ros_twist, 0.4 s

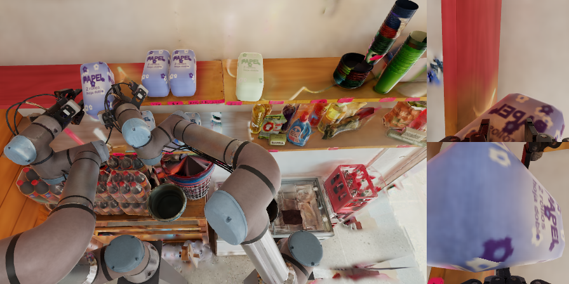R 532 361 455, 86 45 -23, 24 4 97, 0. L 504 489 460, 96 -19 -22, 23 4 97, 41. Camera -160 0 1096, 57 0 -82, -2 -100 -1

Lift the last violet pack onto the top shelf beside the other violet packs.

right_twist: {linear: {x: 0.006, y: -0.002, z: 0.005}, angular: {x: -0.01, y: 0.02, z: 0.00}}
right_gripper: {position: 0.000}
left_twist: {linear: {x: 0.009, y: -0.001, z: 0.006}, angular: {x: 0.00, y: 0.02, z: 0.01}}
left_gripper: {position: 0.041}
